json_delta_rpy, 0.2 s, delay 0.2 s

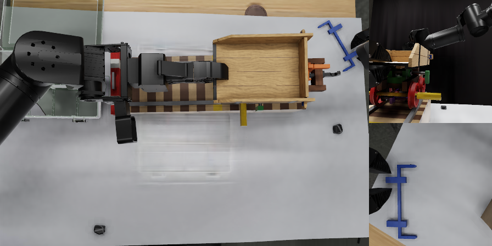R 503 -468 25, 2 -2 -100, 87 49 1, 22. L 421 -120 143, 0 -99 12, 1 -12 -99, 4. Camera 295 -1 699, 7 -10 -99, -1 -100 9

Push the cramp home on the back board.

{"right": {"position": {"x": 0.1, "y": 0.2, "z": -1.2}, "grip": 0.25}, "left": {"grip": 0.00}}
